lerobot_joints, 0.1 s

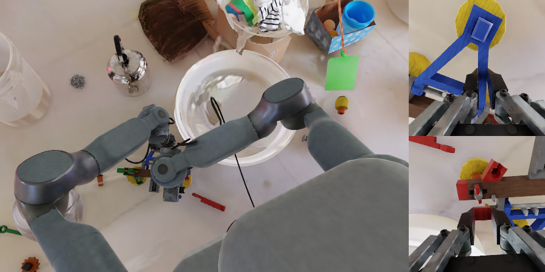R joints -7 82 -72 88 -41 -30 -79, 342 57 149, 18 -9 -98, 50 86 1, 21. L joints -8 -71 89 -71 -148 27 -47, 442 72 107, -3 1 -100, -9 -100 0, 11. Camera 110 68 1198, 28 -14 -95, -44 -90 0
{"right_j1.pos": -7.3, "right_j2.pos": 81.9, "right_j3.pos": -71.6, "right_j4.pos": 87.9, "right_j5.pos": -41.1, "right_j6.pos": -30.2, "right_j7.pos": -78.6, "right_grip.pos": 21, "left_j1.pos": -8.4, "left_j2.pos": -70.8, "left_j3.pos": 88.5, "left_j4.pos": -71.4, "left_j5.pos": -148.5, "left_j6.pos": 27.4, "left_j7.pos": -46.5, "left_grip.pos": 11}

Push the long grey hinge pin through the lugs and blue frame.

{"right_j1.pos": -7.3, "right_j2.pos": 81.9, "right_j3.pos": -71.7, "right_j4.pos": 87.9, "right_j5.pos": -41.1, "right_j6.pos": -30.2, "right_j7.pos": -78.6, "right_grip.pos": 0, "left_j1.pos": -8.3, "left_j2.pos": -70.7, "left_j3.pos": 88.6, "left_j4.pos": -71.3, "left_j5.pos": -148.6, "left_j6.pos": 27.5, "left_j7.pos": -46.4, "left_grip.pos": 23}
